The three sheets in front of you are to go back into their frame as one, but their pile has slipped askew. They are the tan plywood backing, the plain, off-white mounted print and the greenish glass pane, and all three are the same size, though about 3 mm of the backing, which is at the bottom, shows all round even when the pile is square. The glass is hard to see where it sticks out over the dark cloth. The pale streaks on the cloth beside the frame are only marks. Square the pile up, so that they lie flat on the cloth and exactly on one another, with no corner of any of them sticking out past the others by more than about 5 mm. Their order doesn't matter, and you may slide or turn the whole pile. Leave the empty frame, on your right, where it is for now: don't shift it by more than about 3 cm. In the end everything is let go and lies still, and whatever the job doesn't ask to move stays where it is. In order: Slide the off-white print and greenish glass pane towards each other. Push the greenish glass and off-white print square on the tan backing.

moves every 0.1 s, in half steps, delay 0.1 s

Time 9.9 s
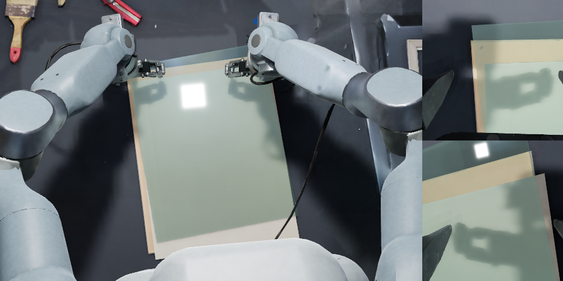C580 R523864359492599506599508493102e574728302 L454862351509599505599490510102e420722291

R501494510504510498500 L508490447502514498494
R505496514504514496500 L501492438504516500494
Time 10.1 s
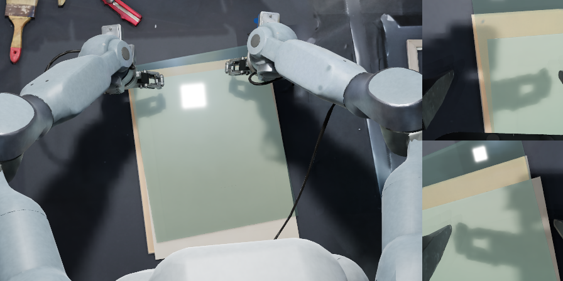C580 R523863360493599508599508491102e574728302 L455860347510599506599490506101e415720289

R505496516506514497500 L497492419502518500495
R501498508504510498500 L502494446500512500500
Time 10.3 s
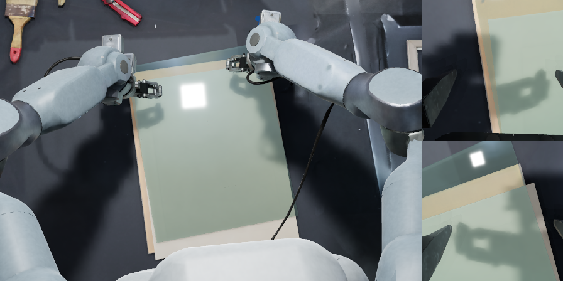C580 R524863362495599511599506486102e574728302 L454860340510599506600490500096e410718287

R501498506504510498500 L504494448502512500500
R503498512504512496500 L503494440504516500500
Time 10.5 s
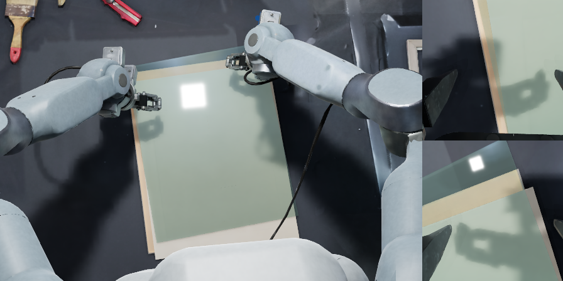C580 R524863363496599513598506483102e574729302 L454859336510599507599490496096e406716286

R503498514504514496500 L501496418502518500500
R499498510504510498500 L505496444500510500500
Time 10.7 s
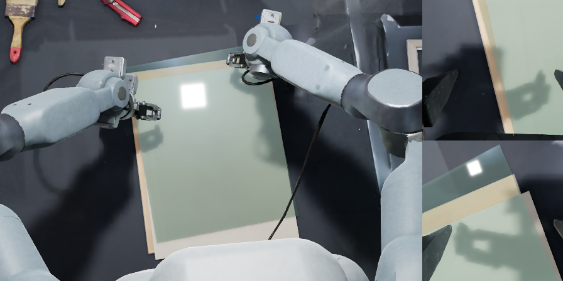C580 R524862364498599514598505479102e573729302 L454859328510599507599491489096e403715284

R503500510504510496500 L506496446502510500500
R505500512504514496500 L505496442504514502500
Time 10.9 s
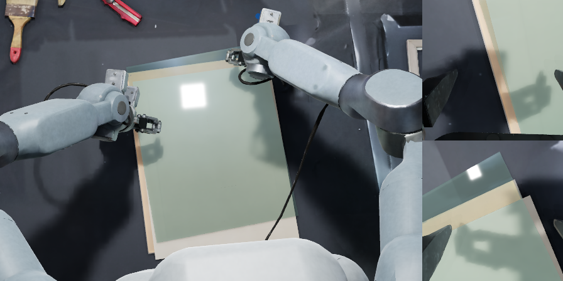C580 R525862365500599516597504476102e572730302 L454859324510599508599491486096e401714282

R501500516506514497500 L503498418502518502500
R503500510504510496500 L507498444502512500500
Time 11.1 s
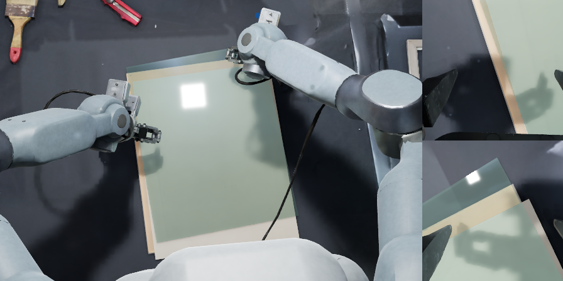C580 R525862367502598518596503471102e571730302 L454859317509599509598493480096e398714281

R503502510504510496500 L507500444500510500494
R503502514506514497500 L507500438502514500494
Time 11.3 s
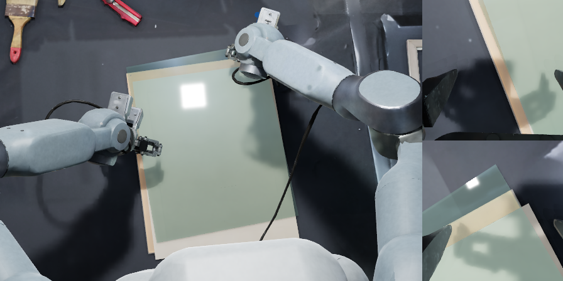C580 R525862368504598520595503468102e569731302 L455859312510599509597493477095e397713280

R503502516506516497500 L507500418502518500500
R501502508502510498500 L505500440502512500500
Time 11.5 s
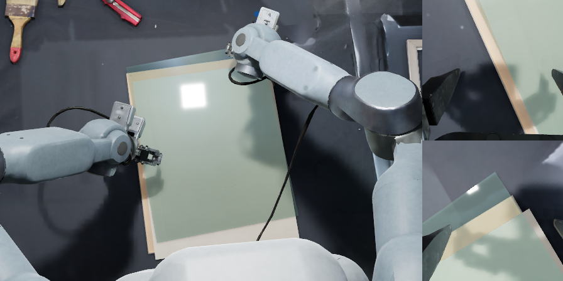C580 R525862370506597522593502463102e568731301 L455859305510599510595493470091e395713278

R503502510502510498500 L507500442502510500500e484508479
R505504514504514496500 L507500438504514502500
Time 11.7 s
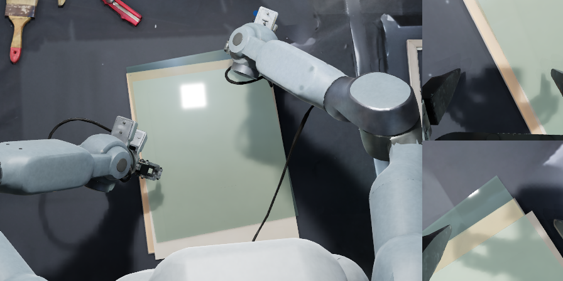C580 R525862372508597523592502460102e565732301 L455859299509599511594495465090e393714276

R503504516506516495500 L513502419500516500500
R501504508504510496500e483516489 L513500445500510500500
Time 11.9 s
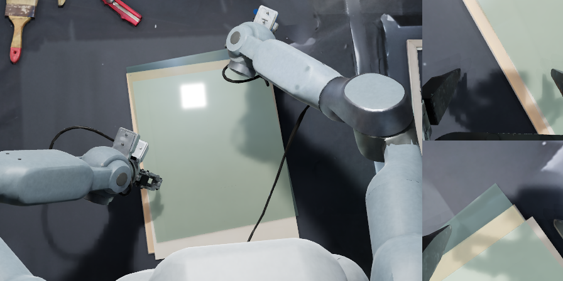C580 R525863373511596525590501456102e563733300 L457859292510599510592495460090e393714275

R503504506504508498500e487516489 L506502446502510500500e490512479
R503508506502512498500 L509502439504514500500e488516475
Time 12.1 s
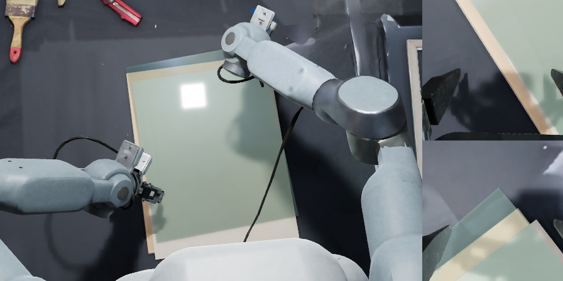C580 R525863374512596526589501454102e561734300 L457859290510599512590496457090e392715273

R501506508504512496500 L513504417502516500500
R500504506502510498500 L513502445500510500500
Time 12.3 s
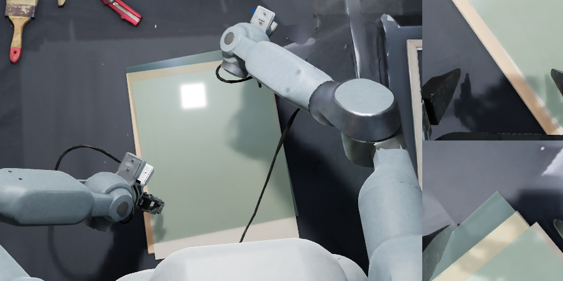C580 R525863375514595527587501451102e559735299 L458860282510599512588497452090e391716271

R504506500502508498500 L511504445500510502500
R504504502502508498500 L511506443504514502500
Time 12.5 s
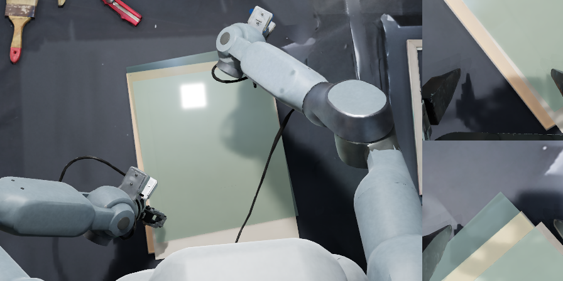C580 R525864376515595528586501449102e557736299 L458860278510599513586498450090e391718271

R500506500502508498500 L519508419502518500500
R502504502502506498500 L513504443500512500500e498520480
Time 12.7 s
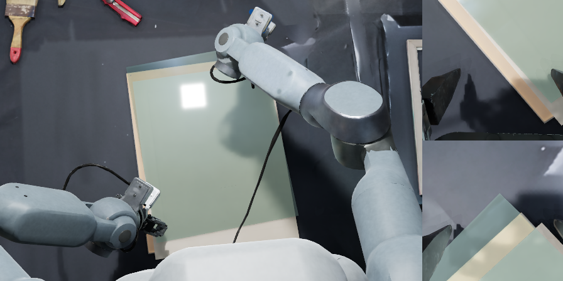C580 R525864376517594529585501447102e555736298 L460861271510599513583499444090e392719270

R504502498 L514504455500510500500e498520480
R504502498 L513504465502508500500
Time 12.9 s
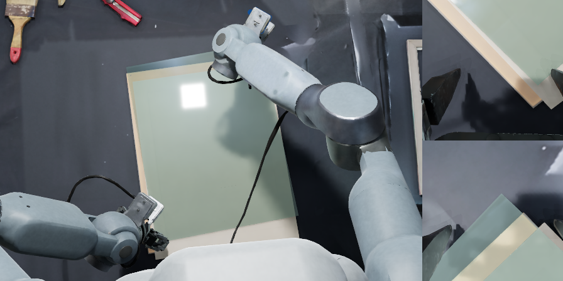C580 R525864376517594529584501446102e554736298 L461861266510599513581499441090e392721268

L513506461502508500500
L513504467502508500500
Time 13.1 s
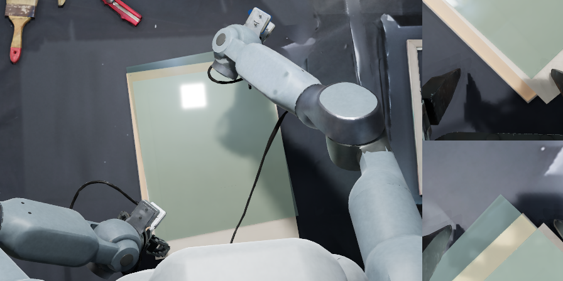C580 R525864376518594529584501446102e554736298 L462862263511599513579500439090e392723267

L508504475
L510502481500504500500
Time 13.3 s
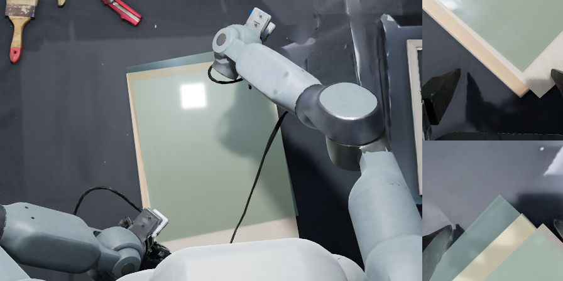C580 R525864376517594529584501446102e554736298 L463862260511599513578500437090e393724267

L507504487500506500500
L509504485
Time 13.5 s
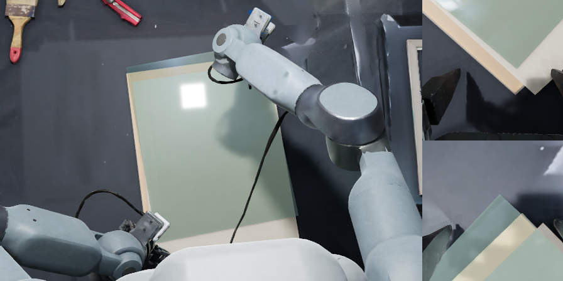C580 R525864376517594529584501446102e554736298 L464863259511599513576500436090e393725267

L507504485502504500500
L507504487502506500500
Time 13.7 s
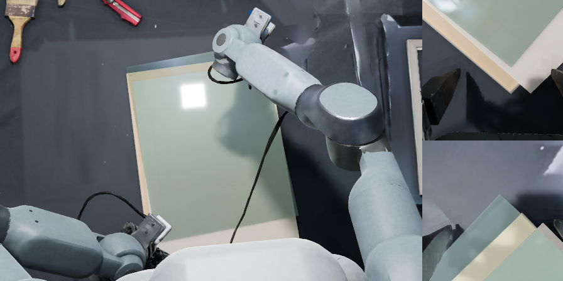C580 R525864376517594529584501446102e554736298 L465863258511598513576500434090e394726267

L507504485
L503502492
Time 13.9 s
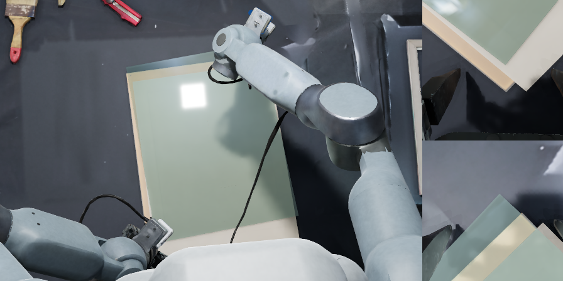C580 R525864376517594529584501446102e554736298 L465863256511598513574500433090e395726267

hold
hold
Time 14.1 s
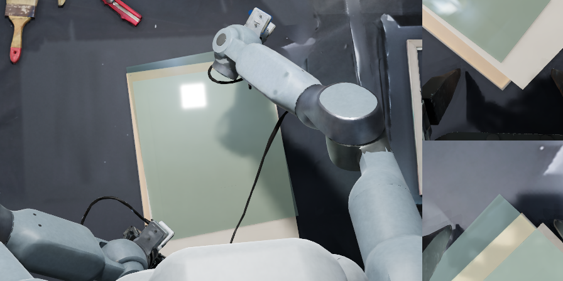C580 R525864376517594529584501446102e554736298 L465864255511598513574500433090e395727267

hold
R504500500 L500498496502498500481
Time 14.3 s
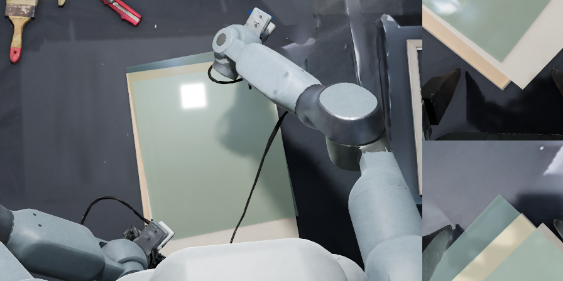C580 R525864376517594529584501446102e554736298 L465864255511598513574500433090e395727267

R506502499 L501498490502494500481
R506504499 L501498482498492500485
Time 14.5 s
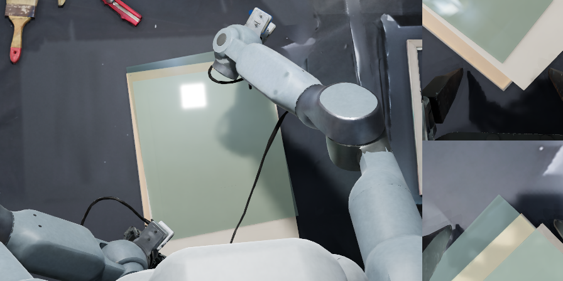C580 R526864376518594529584501446102e555736298 L465863255511598514575501434075e395727266

R504504498 L501498482498492500500
L503498492
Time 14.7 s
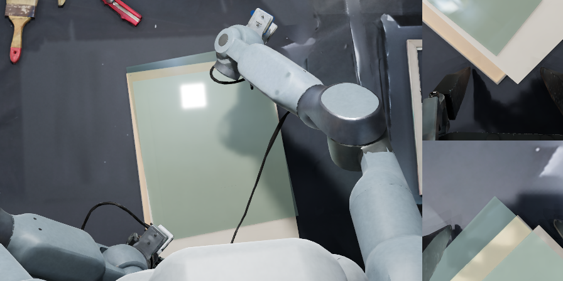C580 R526865375518594528584501446102e555736298 L465863253510598514577501436071e395728266

R502504502 L502502494
R498506500 L500504500
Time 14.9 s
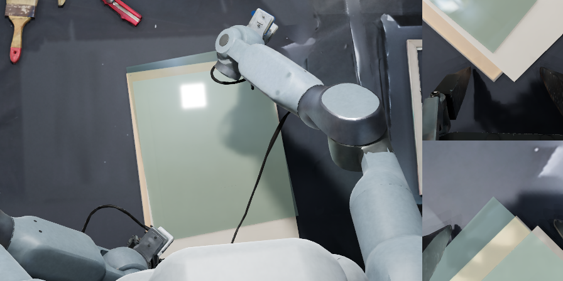C580 R527865375518594528584501446102e555737298 L465863252511598514577501436071e394728265

R498508500 L500506502
R498506500 L502506502
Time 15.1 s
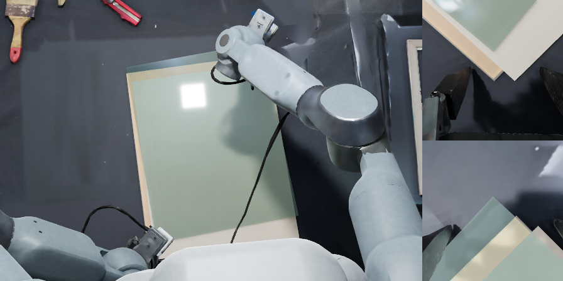C580 R527866375517594528584501446102e554737298 L465864252510599514577501437071e395728265

R500506502 L504506502
R500504502 L504506502
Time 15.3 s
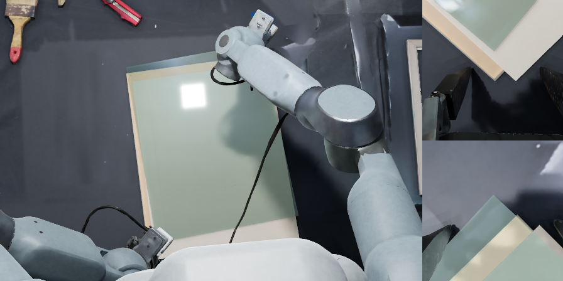C580 R527867375517594528584501446102e554737297 L465865252510599514577501437071e395729265

R500504502 L506504502
R500500500 L500500500
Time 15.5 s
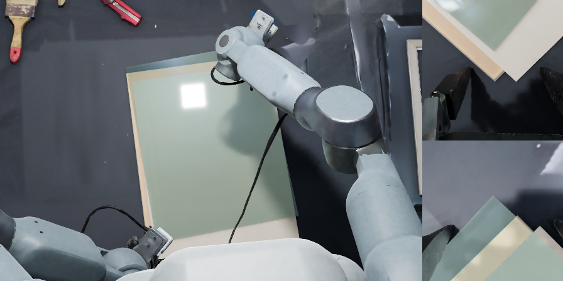C580 R527867375517594528584501446102e553737297 L465865252510599514577501437072e395729265

R500500500
L500498500
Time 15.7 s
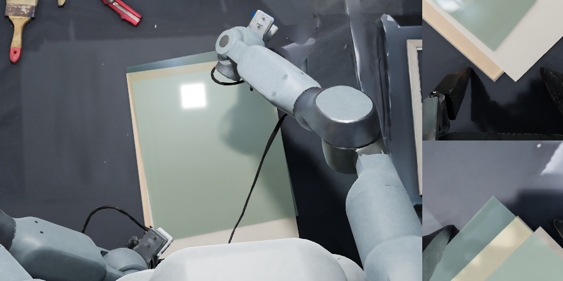C580 R527867375517594528584501446102e553737297 L465865252511598514577501437071e395729265

hold
R498502502
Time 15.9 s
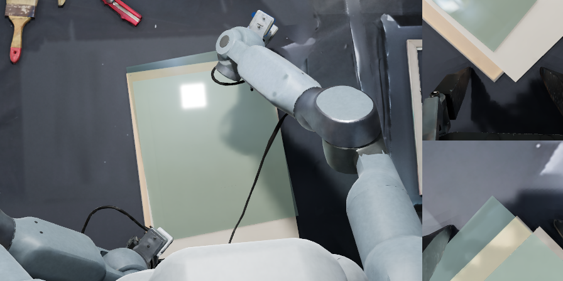C580 R527867375518594528584501446102e553737297 L465865252511598514577501437071e395729265

R496502502
R498504500
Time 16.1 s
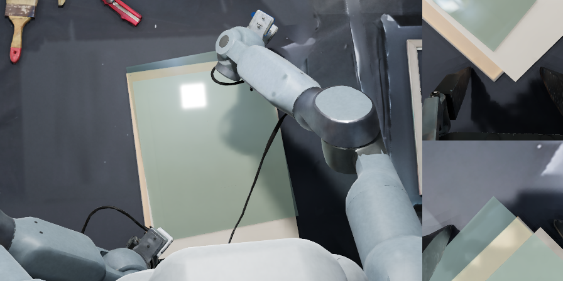C580 R527867376518594529584501446102e552737297 L465865252510598514577501437071e395729265

R498504498
R500500500
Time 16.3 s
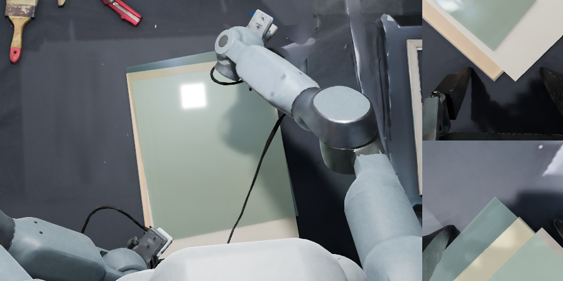C580 R526867376518594529584501446103e552737297 L465865252511598514578501437071e395729265

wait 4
R501498492496500502500 L502500502
R499496484492498505500 L501498506
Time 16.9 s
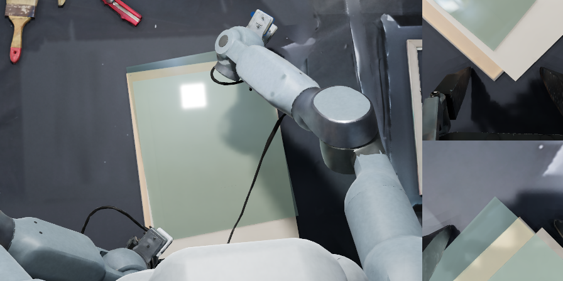C580 R526867375517595528584501446103e553737297 L465865252511598514578501437071e395729265

R500496480489498507495 L503498508
R500496478489498507495 L505500510
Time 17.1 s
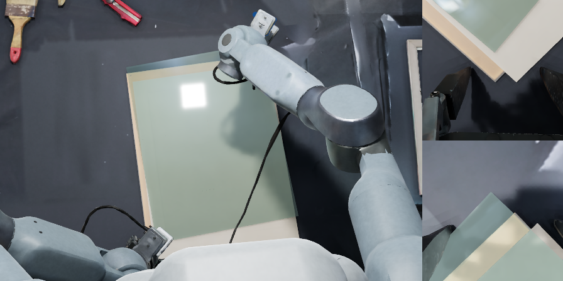C580 R527867373515596525585501447102e556737298 L465864253510598514577501437071e395728265

R496498474487496507493 L505500508
R496500474487496507500 L505500506
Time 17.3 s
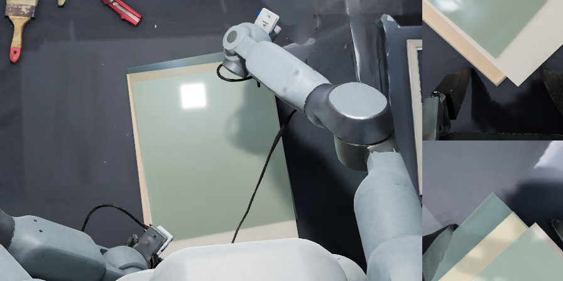C580 R527866372512597521585501448098e559736298 L465864253510599514578501437071e395728265

R496500480492498505500 L503500506
R496502480494498503500 L503500506
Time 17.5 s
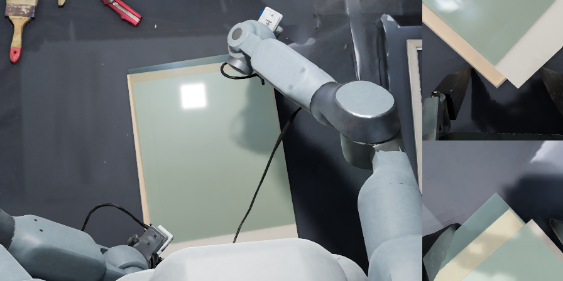C580 R528866370510598519585501448096e561736299 L465864253510599514577501437071e395728265

R494502479492498503500 L503500506
R494500477490498505500 L503500506
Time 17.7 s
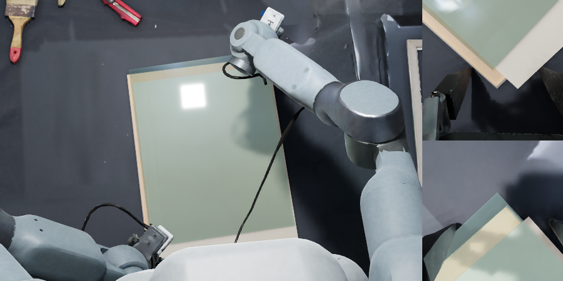C580 R528866369509598517586501449095e562735299 L465864253510599513577500437071e395728265

R494502481492498503500 L501500506
R495500484494498503500 L502500504
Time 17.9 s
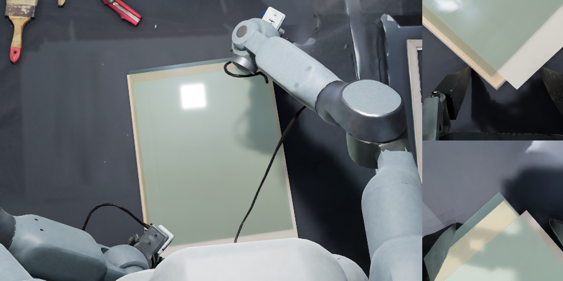C580 R527866367508599514586501449095e563735299 L466864253511599514577500437071e395728265

R495500484494498503500
R495502486
